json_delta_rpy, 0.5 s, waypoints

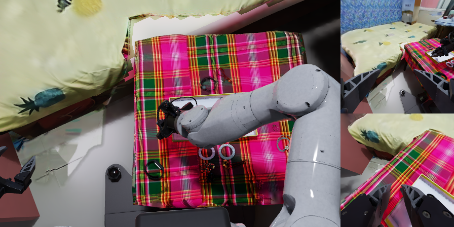R 376 12 68, 36 40 -84, 67 -74 -7, 25. L 256 403 261, 75 -33 -57, -38 -92 3, 79. Camera 86 14 1169, 27 -2 -96, -8 -100 0

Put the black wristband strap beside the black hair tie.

{"right": {"position": {"x": -157.5, "y": 15.0, "z": -7.5}, "rotation": {"roll": -8.3, "pitch": 3.8, "yaw": -3.1}, "grip": 0.33}}
